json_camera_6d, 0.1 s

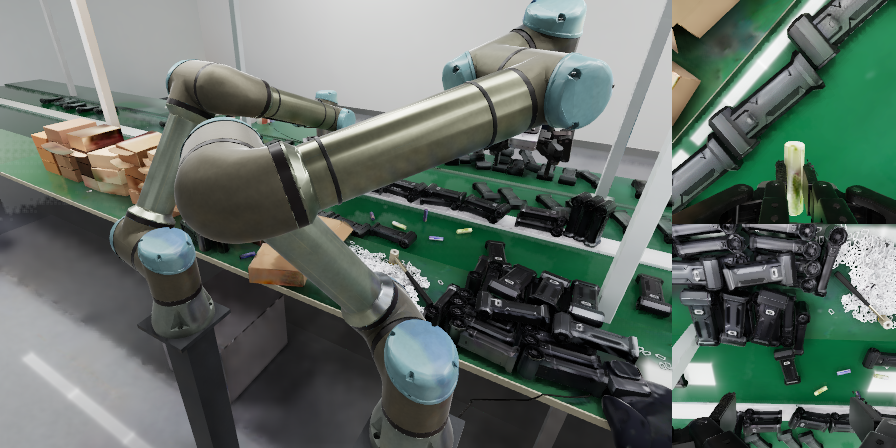R 368 -113 774, 23 55 80, -87 -25 42, 88. L -32 -167 1474, 0 87 49, -17 -48 86, 15. Camera 710, 0 -87 -49
{"right": {"position": [0.368, -0.113, 0.774], "rotation": [-0.430, 0.795, -0.427, -0.873, -0.246, 0.421], "gripper": 0.088}, "left": {"position": [-0.032, -0.167, 1.474], "rotation": [-0.985, 0.082, -0.149, -0.170, -0.480, 0.860], "gripper": 0.015}}

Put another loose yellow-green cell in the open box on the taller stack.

{"right": {"position": [0.368, -0.113, 0.774], "rotation": [-0.430, 0.795, -0.427, -0.873, -0.246, 0.421], "gripper": 0.088}, "left": {"position": [-0.069, -0.221, 1.424], "rotation": [-0.941, 0.170, -0.293, -0.339, -0.461, 0.820], "gripper": 0.000}}
